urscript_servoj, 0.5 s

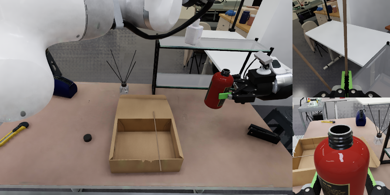R joints 44 -27 -54 -147 60 111 -123, 421 -262 221, 9 97 -24, 100 -9 0, 70. L joints -46 32 3 -66 -6 170 15, 665 -211 462, 70 -66 -29, -71 -69 -12, 3. Camera -54 20 554, 78 -3 -62, 0 -100 4
servoj([0.7637, -0.4793, -0.9381, -2.5684, 1.0505, 1.9428, -2.1524]) # right
rq_move(51) # right
servoj([-0.8015, 0.5530, 0.0543, -1.1448, -0.0997, 2.9757, 0.2616]) # left
rq_move(247) # left

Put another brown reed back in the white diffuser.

rq_move(169) # right
servoj([-0.7949, 0.5543, 0.0452, -1.1490, -0.0912, 2.9586, 0.2807]) # left
rq_move(254) # left
